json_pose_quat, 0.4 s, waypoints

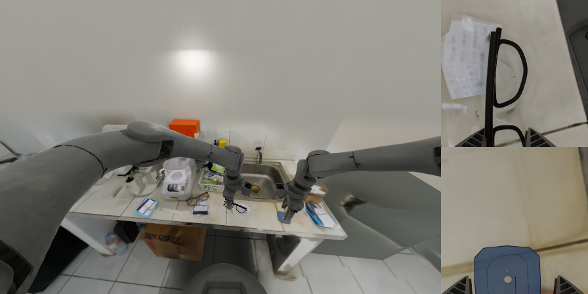R 425 -328 36, 2 0 -100, 96 -26 2, 67. L 457 -30 54, 0 0 -100, -94 35 0, 29. Base. Camera 51 24 712, 84 1 -54, 1 -100 0
{"right": {"position": [0.425, -0.328, 0.036], "rotation": [0.004, 0.795, 0.607, 0.008], "gripper": 0.067}, "left": {"position": [0.457, -0.030, 0.054], "rotation": [0.001, 0.571, -0.821, -0.001], "gripper": 0.029}, "base": [0.000, 0.000, 0.000]}

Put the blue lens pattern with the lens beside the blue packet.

{"right": {"position": [0.422, -0.329, 0.020], "rotation": [0.004, 0.795, 0.607, 0.004], "gripper": 0.068}, "left": {"position": [0.458, -0.030, 0.065], "rotation": [0.000, 0.571, -0.821, 0.000], "gripper": 0.025}}
